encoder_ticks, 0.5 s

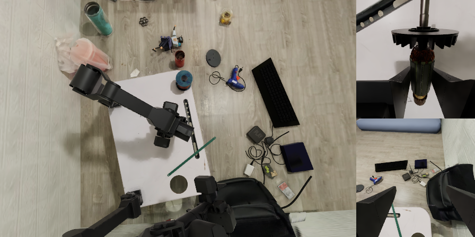R joints 0 69 75 -45 -1 1, 351 -230 297, 77 1 -64, 0 -100 -2, 86. L joints -39 97 62 -56 0 -13, 216 53 49, -3 2 -100, -45 -90 0, 26. Camera 253 -23 872, 3 12 -99, 97 -23 0
2046,2836,2896,1540,2037,2060,86,1600,3156,2752,1408,2052,1902,26

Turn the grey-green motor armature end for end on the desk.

2046,2836,2896,1539,2037,2060,86,1579,3199,2773,1429,2043,2528,0
